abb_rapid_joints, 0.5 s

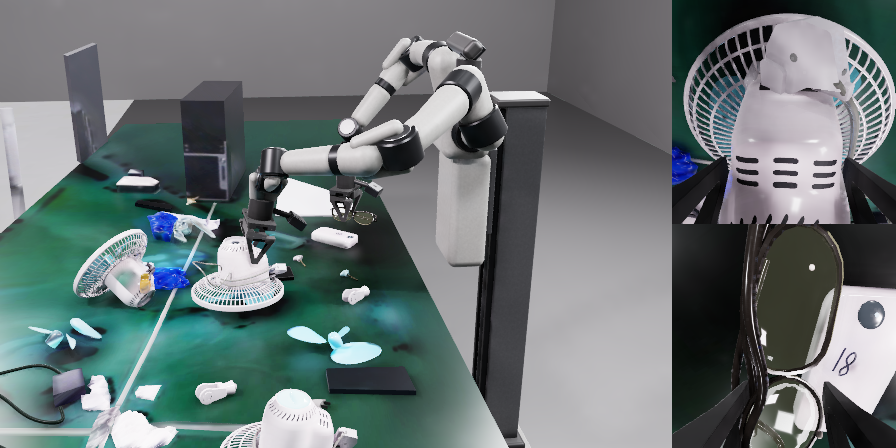R joints -75 81 -105 -105 -45 -28 -34, 238 -335 65, -1 2 -100, 50 87 1, 44. L joints -62 38 -60 -84 -45 -43 -63, 508 134 147, 20 2 -98, -14 99 0, 73. Camera 477 1802 824, -9 -93 -34, -100 10 0
T_ROB_R: MoveAbsJ [-75.2,81.5,-105.1,-104.7,-44.8,-28.1,-33.8], vmax, fine, tool0;
T_ROB_R: g_MoveTo 44.4;
T_ROB_L: MoveAbsJ [-62.0,38.3,-59.9,-84.0,-45.4,-42.5,-63.5], vmax, fine, tool0;
T_ROB_L: g_MoveTo 73.2;

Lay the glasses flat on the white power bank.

T_ROB_R: MoveAbsJ [-73.5,77.0,-100.9,-103.4,-33.9,-22.2,-40.0], vmax, fine, tool0;
T_ROB_R: g_MoveTo 39.1;
T_ROB_L: MoveAbsJ [-63.8,39.6,-64.9,-95.5,-40.9,-32.2,-68.1], vmax, fine, tool0;
T_ROB_L: g_MoveTo 32.3;
